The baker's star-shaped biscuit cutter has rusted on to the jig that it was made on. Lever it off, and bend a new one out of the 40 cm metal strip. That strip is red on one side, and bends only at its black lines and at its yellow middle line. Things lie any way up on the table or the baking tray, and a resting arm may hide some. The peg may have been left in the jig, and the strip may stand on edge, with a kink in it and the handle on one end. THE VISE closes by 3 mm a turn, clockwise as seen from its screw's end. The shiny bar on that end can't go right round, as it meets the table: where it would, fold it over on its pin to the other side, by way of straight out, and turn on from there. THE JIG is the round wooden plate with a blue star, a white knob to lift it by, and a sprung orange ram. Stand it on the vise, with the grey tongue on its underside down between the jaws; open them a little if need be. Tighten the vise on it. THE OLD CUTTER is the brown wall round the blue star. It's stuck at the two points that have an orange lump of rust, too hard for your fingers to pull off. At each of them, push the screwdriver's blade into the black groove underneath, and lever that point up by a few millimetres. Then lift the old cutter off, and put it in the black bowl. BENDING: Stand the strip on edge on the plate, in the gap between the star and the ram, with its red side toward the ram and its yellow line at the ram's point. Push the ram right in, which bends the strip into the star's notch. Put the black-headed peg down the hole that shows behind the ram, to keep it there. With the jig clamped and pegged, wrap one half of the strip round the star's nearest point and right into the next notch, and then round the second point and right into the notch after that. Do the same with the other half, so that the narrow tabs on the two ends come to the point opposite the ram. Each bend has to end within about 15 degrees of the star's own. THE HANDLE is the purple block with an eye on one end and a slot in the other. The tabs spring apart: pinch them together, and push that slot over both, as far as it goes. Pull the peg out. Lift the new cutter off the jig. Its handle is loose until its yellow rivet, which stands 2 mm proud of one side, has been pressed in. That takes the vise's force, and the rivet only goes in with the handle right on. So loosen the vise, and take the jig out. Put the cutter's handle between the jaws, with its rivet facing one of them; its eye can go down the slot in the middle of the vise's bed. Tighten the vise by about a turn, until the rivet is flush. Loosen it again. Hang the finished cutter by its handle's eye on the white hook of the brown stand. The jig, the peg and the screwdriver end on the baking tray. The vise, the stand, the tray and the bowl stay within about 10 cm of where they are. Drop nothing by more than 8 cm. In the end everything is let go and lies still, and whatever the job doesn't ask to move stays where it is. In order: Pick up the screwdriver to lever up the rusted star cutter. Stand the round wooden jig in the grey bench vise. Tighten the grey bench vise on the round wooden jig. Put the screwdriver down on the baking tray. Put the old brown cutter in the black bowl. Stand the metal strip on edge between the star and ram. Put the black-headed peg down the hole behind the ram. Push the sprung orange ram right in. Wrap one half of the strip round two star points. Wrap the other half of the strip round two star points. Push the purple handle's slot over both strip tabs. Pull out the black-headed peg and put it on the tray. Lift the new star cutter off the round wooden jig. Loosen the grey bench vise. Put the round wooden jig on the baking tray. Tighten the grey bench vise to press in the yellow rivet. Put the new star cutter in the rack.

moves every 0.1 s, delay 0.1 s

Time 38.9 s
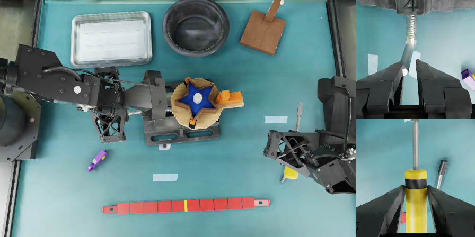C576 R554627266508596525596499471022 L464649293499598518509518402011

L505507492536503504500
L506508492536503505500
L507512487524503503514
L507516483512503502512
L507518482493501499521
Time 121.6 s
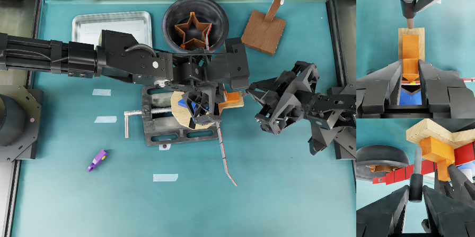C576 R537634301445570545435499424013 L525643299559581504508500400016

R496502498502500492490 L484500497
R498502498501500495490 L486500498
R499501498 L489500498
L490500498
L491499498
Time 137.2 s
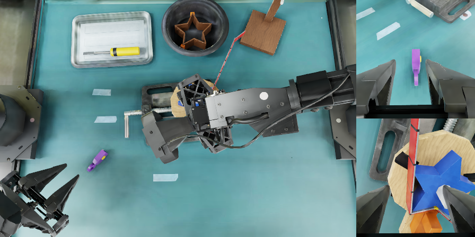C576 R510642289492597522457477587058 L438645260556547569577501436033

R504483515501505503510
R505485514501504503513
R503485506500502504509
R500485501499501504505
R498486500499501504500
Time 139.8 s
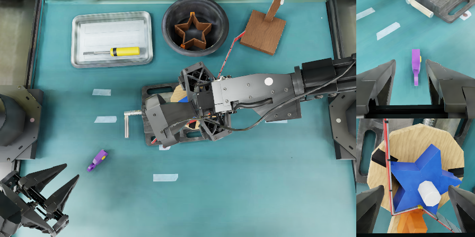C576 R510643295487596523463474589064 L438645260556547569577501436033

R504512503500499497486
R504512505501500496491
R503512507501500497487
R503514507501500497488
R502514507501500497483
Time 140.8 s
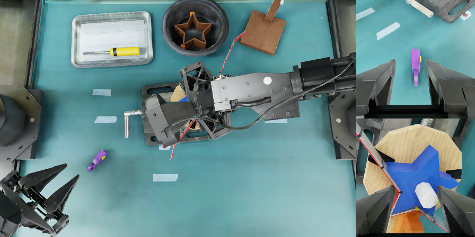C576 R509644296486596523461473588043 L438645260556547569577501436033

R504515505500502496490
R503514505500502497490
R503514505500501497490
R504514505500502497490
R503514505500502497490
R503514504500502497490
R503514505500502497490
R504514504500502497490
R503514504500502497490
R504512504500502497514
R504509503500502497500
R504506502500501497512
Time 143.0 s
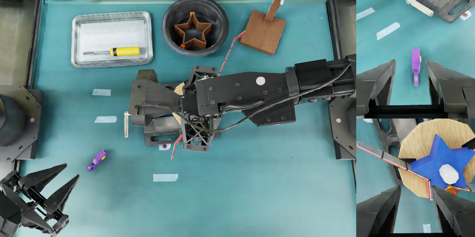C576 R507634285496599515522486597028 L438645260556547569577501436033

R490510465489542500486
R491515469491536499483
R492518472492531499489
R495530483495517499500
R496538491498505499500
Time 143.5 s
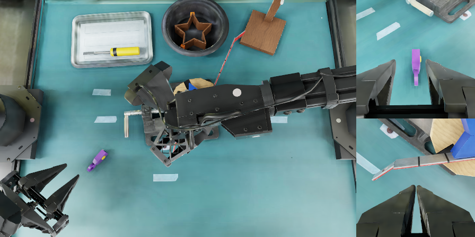C576 R502638274499600501574500567000 L438645260556547569577501436033

R488532506
R481523518500499497500
R479511530
R482507540
R493506544
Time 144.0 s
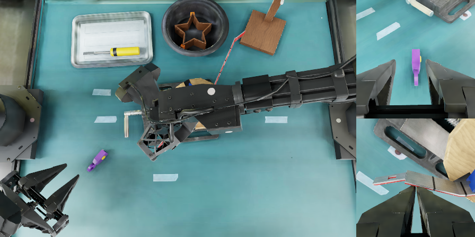C576 R495646279498600500575502566000 L438645260556547569577501436033

R504506544
R509503532
R511499520
R510485509502499497514
R509471502503499496512
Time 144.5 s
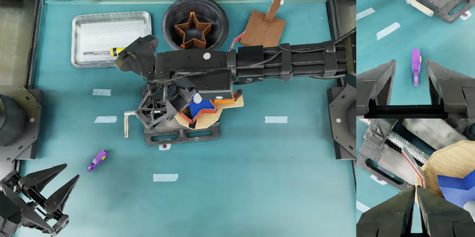C576 R495646292499600500576501565002 L438645260556547569577501436033

R509471500505499494522
R507477498508499492514
R507485496510498490520
R507493493510498489514
R508501493511498487521
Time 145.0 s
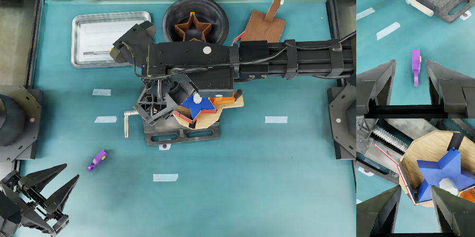C576 R498635294509599509576487564033 L438645260556547569577501436033

R507501495511498486514
R507502496512498486521
R508502496512499486514
R508503495512499486521
R508502495512499486514
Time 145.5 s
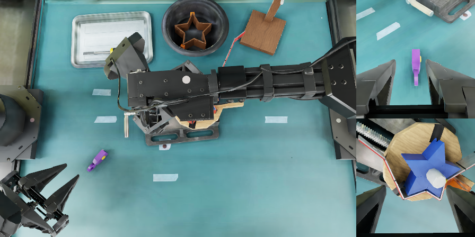C576 R501635294527593524571464561066 L438645260556547569577501436033

R506503496508499490508
R504503496504499495500
R502502497502499498500
R501503497
R501503496
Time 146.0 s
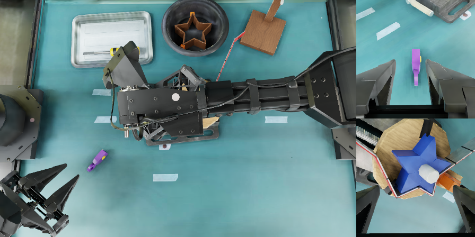C576 R502634293535588530567453558077 L438645260556547569577501436033

R501503497
R501502497
R501502497
hold
hold
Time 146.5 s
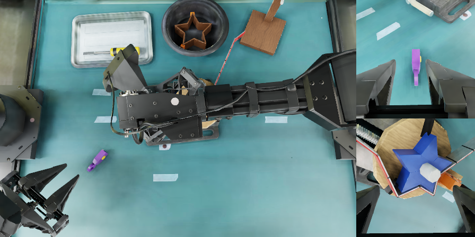C576 R502635292536588532566452558077 L438645260556547569577501436033

hold
hold
R501510501
R502519502
R505521504
R507519505
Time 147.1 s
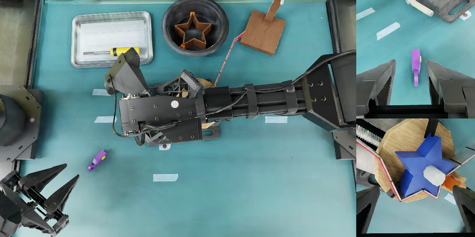C576 R503639292536588532566452558077 L438645260556547569577501436033

R510512509
R512503512498500502500
R509502510489501512500
R506510510481502520500
R505512511485503515489
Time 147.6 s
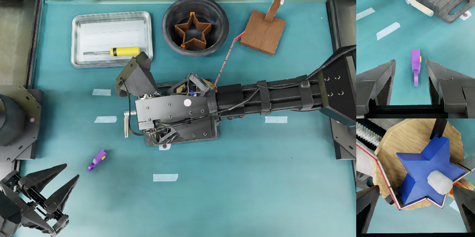C576 R505643293527592527568461563077 L438645260556547569577501436033

R506514513492503505489
R507517512497502499482
R506518511498501498487
R504516509498501498485
R505517509499500498489
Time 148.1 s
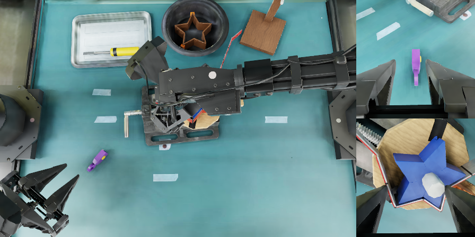C576 R507642294518597518573475563058 L438645260556547569577501436033

R504517507499500498485
R503512504499500499490
R504508503499499499488
R503508502499499499491
R503506501498499499493
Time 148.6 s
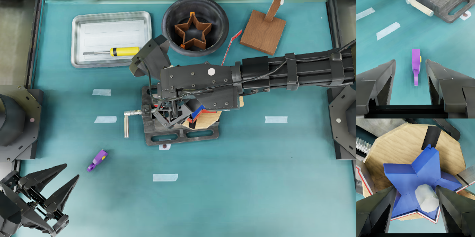C576 R508646297519596518573473563041 L438645260556547569577501436033

R502506501499500499493
R502506501499500499494
R502506500499499499504
R502506501498499499490
R503506500
R502506501499500499504
R502506500
R503507501
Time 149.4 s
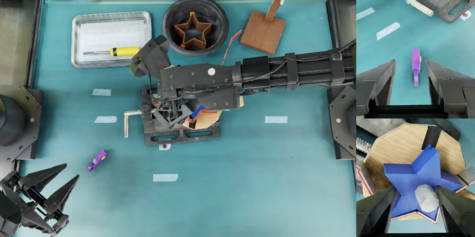C576 R508646297519596518573474563040 L438645260556547569577501436033

R503506501
R502506501
R503506501
R503506501
R502504500498499499514
R501502500498499499506
R501499500499500499514
R499497499499500499510
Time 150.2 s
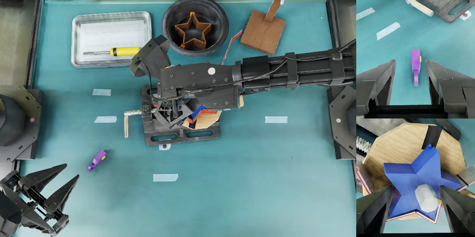C576 R508646297519596518573474563050 L438645260556547569577501436033

R496485496499500500507
R493474494
R492473492501499499500
R492477492502499497500
R493486493504499495508
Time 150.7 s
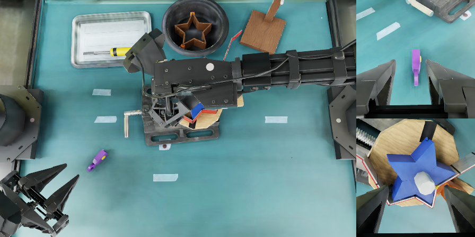C576 R506638296521596518573472563058 L438645260556547569577501436033

R494492494505499494508
R494496495507499493511
R494498495507500492507
R494499495508500492509
R494499495508500492506
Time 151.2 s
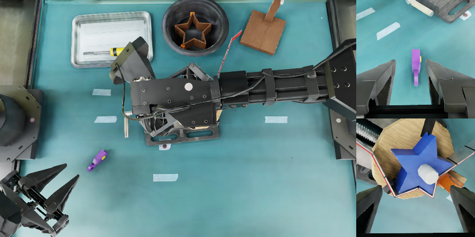C576 R504635293532591527568459560072 L438645260556547569577501436033

R496499497505500495500
R498499498
R499498501
R499499501
R499499501
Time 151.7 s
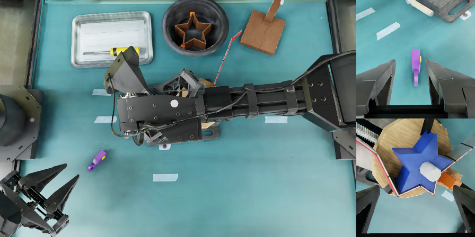C576 R503635292537587532565451558077 L438645260556547569577501436033

R499499502
hold
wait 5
R500508500
R500515499
R501521500
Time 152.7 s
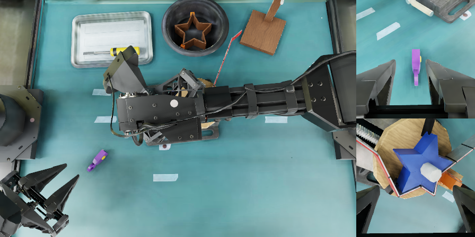C576 R502636292536587532565452558077 L438645260556547569577501436033

R503525500
R503518500
R503510500
R506505503
R510503506
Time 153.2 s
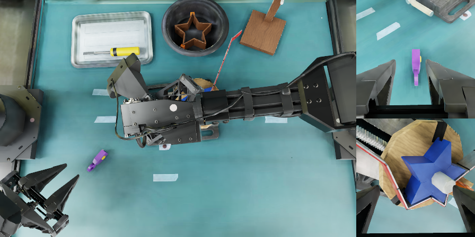C576 R502642292536587532565451558077 L438645260556547569577501436033

R511500507
R512496510499501501500
R510504510490501511500
R507511508481501521500
R506511510484503516490
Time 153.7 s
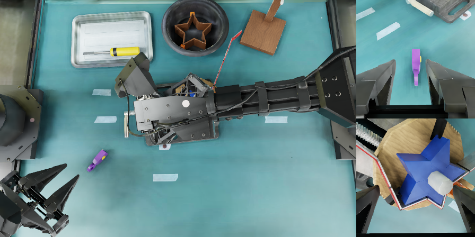C576 R505643293528592528567461563077 L438645260556547569577501436033

R507514512492504506489
R508518511497503499482
R507519510498502497487
R506520509498502497485
R505520509498501498490
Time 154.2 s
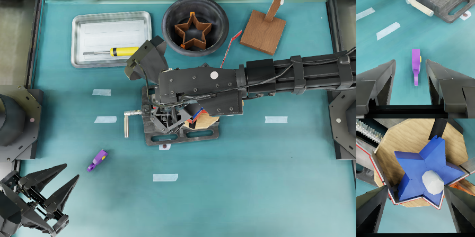C576 R506641294517597519572475564057 L438645260556547569577501436033

R505522508498501497486
R504523508498501497489
R505525508498501497485
R505524506498501498489
R504524505498501499494
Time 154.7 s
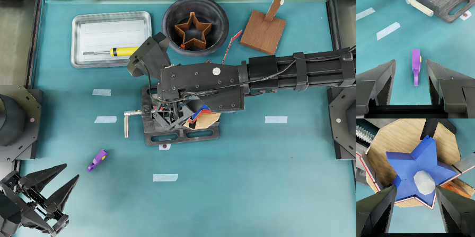C576 R508640296518596519572474564038 L438645260556547569577501436033

R503522503
R503524503
R502523503
R502521503498501498500
R502522503498501497500
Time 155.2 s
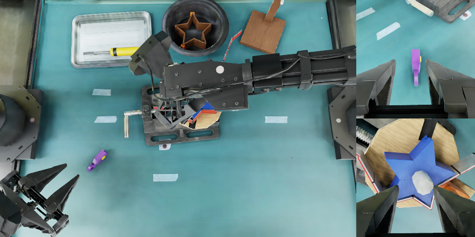C576 R508640296517597519573475564035 L438645260556547569577501436033

R502521503498501498500
R502522503498501497500
R502521503498501498500
R502522503498501497500
R502522503498501497500
R502522503498501497500
R502514502498501497500
R503507502498501497500
R502499501498501497500
R502494499
R499492498501501496507
R496492496503500496507
R495495495505500494513
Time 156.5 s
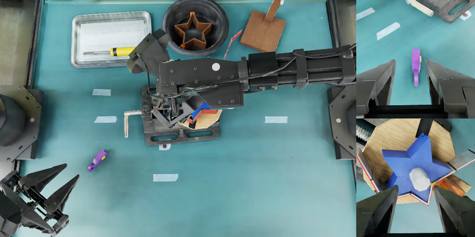C576 R508638296521596519572472563038 L438645260556547569577501436033

R494496493506500493509
R493497491506500493514
R493496491506500494510
R494496492506500493514
R493496492506500493509
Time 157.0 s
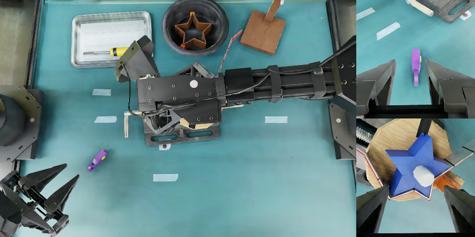C576 R505636294532591527568458560062 L438645260556547569577501436033

R494495492506500494513
R494495492507500494510
R496502493505500495508
R498508496503500497500
R499515498
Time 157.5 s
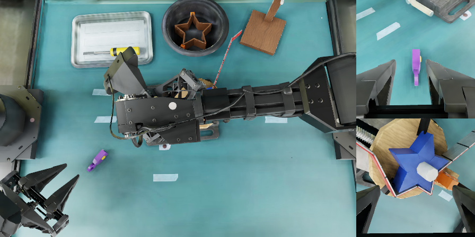C576 R503636292539585534564448557076 L438645260556547569577501436033

R500519499
R501515498
R502509498
R505504501
R508504505
